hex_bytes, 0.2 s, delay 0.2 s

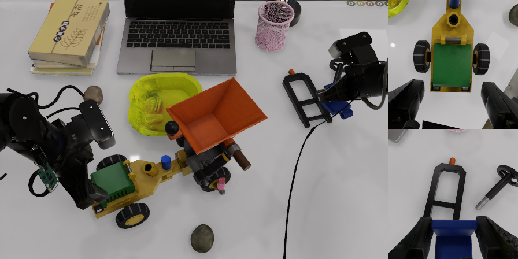R 296 639 538, -25 81 52, 91 1 42, 46. L -173 597 312, 29 95 12, 44 -2 -90, 63. Camera 726, 0 83 56, 100 0 0

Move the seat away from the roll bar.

71E7CB7C986C82A738FFF8008008008008008004BF
